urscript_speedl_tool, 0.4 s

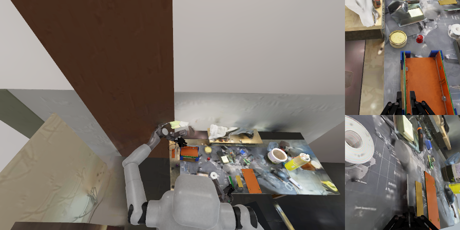R 444 1173 281, 58 47 67, 61 -79 2, 2. L 106 1075 586, 76 65 -6, -9 1 -100, 14. Camera 1197, -1 76 65, 100 1 0

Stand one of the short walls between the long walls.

speedl(in_tool([0.028, 0.046, -0.023, 0.02, 0.03, 0.05]), a=5) # right
rq_move(255) # right
speedl(in_tool([0.007, 0.014, -0.014, 0.23, 0.00, 0.32]), a=5) # left
rq_move(203) # left
